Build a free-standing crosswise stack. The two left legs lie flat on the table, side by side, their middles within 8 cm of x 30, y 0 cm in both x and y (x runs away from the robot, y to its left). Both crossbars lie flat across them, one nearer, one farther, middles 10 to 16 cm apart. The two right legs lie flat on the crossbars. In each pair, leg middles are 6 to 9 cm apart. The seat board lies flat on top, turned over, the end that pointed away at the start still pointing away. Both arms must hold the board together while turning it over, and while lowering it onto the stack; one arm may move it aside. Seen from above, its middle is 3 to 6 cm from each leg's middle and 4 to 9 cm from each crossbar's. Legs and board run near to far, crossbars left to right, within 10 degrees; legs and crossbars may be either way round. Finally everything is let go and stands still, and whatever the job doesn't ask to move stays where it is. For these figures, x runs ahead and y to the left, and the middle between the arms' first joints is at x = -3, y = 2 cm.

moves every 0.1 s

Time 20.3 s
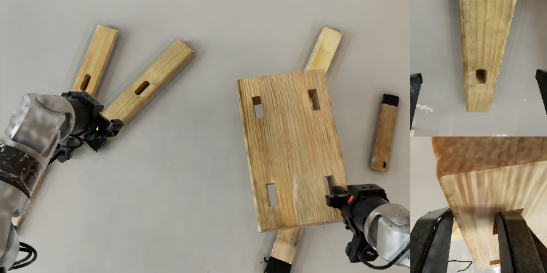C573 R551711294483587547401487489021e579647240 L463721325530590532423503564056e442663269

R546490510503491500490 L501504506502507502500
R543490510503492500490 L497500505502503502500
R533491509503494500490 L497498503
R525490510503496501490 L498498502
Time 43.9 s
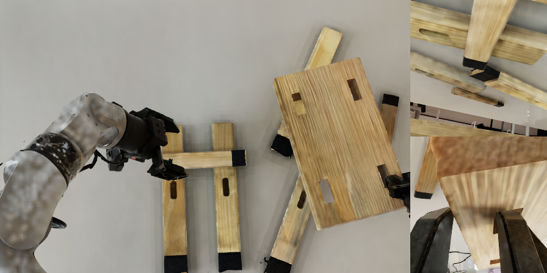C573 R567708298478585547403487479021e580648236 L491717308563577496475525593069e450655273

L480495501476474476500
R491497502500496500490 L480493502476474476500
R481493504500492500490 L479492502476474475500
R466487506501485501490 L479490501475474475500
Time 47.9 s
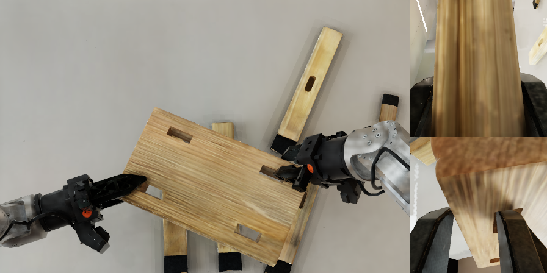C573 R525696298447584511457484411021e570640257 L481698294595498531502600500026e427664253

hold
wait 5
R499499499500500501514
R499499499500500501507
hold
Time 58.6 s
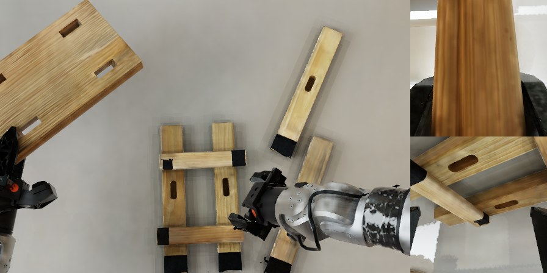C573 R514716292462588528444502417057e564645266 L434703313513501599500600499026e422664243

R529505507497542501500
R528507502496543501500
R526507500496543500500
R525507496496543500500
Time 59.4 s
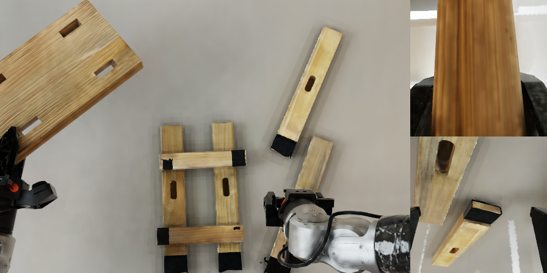C573 R533721292503591542400501507057e569652265 L434703313513501599500600499026e422664243

R516503495498532501500
R511501497499523500500
R508502497499517500500
R504501497499508501500
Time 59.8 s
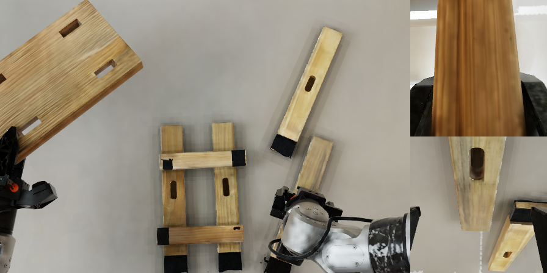C573 R537721292515591539406501533057e569655266 L434703313513501599500600499026e422664243

R501501498500503501500
R499501498
R498501498
R498501497
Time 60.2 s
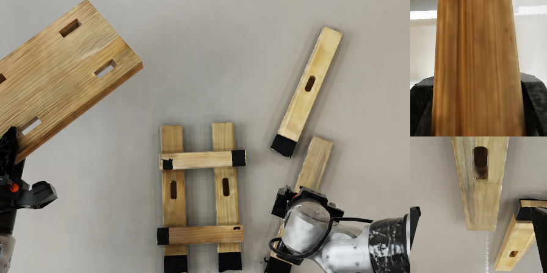C573 R538721292515591538407501536057e569655266 L434703313513501599500600499026e422664243

R498501497
R499501499
hold
hold
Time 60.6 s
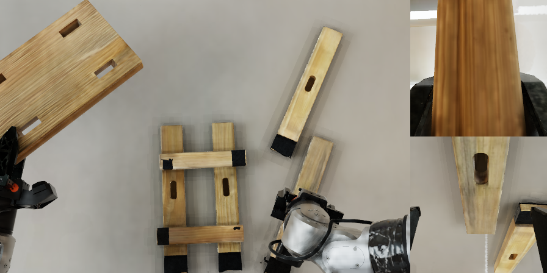C573 R538721291515591538407501536057e569656266 L434703313513501599500600499026e422664243

R502511507
R504523513
R506528515
R507527513500500499500
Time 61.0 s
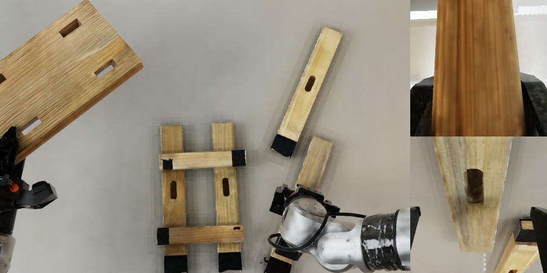C573 R538729294514592537406500535057e567660268 L434703313513501599500600499026e422664243

R505523508
R504521505
R503512503501500499460
R504504503501500499460
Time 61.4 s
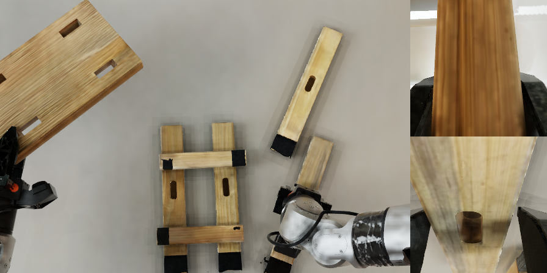C573 R538735295514592537406501535044e566664269 L434703313513501599500600499026e422664243

R503500502501500499460
R502500501500500500466
R503500501500501500466
R502500501500501500466
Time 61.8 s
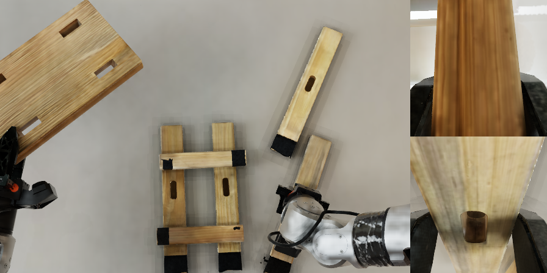C573 R538735296514592538406500534035e566663269 L434703313513501599500600499026e422664243

R502487500
R502473500
R495460499499499500490
R487456499499497501490
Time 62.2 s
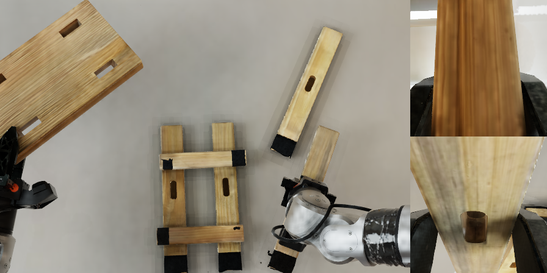C573 R539725297515591539406501535035e566658268 L434703313513501599500600499026e422664243

R464470503498491501490
R444486507498487501490
R430496512499484501490
R433495517501486501490
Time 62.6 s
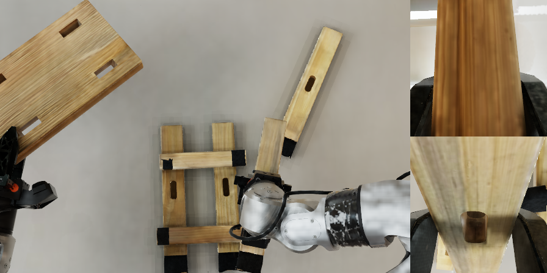C573 R519720298508592539401501517035e555656275 L434703313513501599500600499026e422664243

R433495518501487501490
R435495519501487501490
R444496517501489501490e458508509
R452498516501491501490e464508504
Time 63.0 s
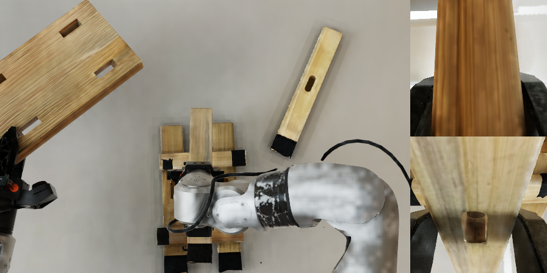C573 R496721302501592540400502499035e539658279 L434703313513501599500600499026e422664243

R470503512501495501490
R484509509
R494506506
R497501504
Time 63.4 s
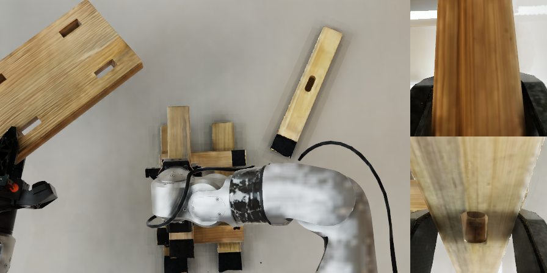C573 R490724303500592540400502496035e533661280 L434703313513501599500600499026e422664243

R499498503
R498498502
R498498502
R498498502
R498498501
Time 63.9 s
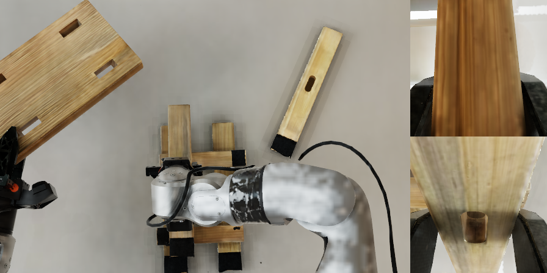C573 R490724304500592540400502496035e532661280 L434703313513501599500600499026e422664243

R498498501
R498498501
R499498501
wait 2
R500503500
R500507500
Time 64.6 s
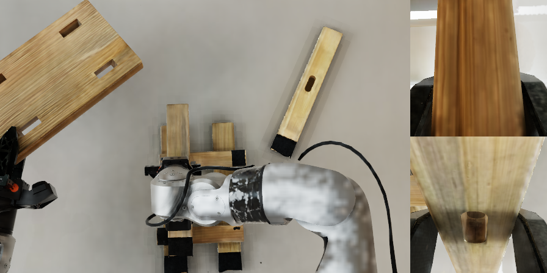C573 R490723304499592540400501496035e532661280 L434703313513501599500600499026e422664243

R500510500
R502513500
R503509501500501500515
R503505501500501500515
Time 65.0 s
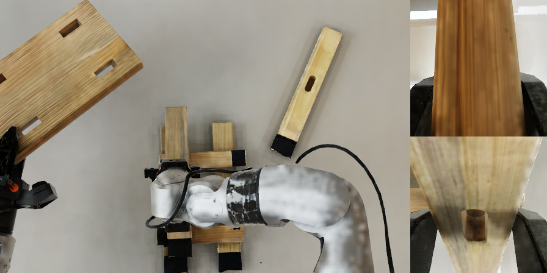C573 R489726304498591541400500495041e532663279 L434703313513501599500600499026e422664243

R503503500500500500512
R503503500
R503503499
R502503499
